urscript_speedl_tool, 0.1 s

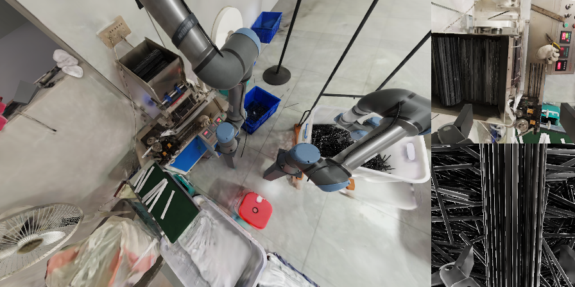R 961 1199 416, 0 99 -14, 100 0 0, 88. L -306 199 674, -21 96 17, 75 27 -60, 88. Camera 1575, -17 91 38, 98 18 0

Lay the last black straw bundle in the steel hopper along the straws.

speedl(in_tool([-0.001, -0.006, 0.068, 0.00, 0.00, 0.00]), a=5) # right
rq_move(1) # right
speedl(in_tool([0.000, 0.000, 0.000, 0.00, 0.00, 0.00]), a=5) # left
rq_move(1) # left
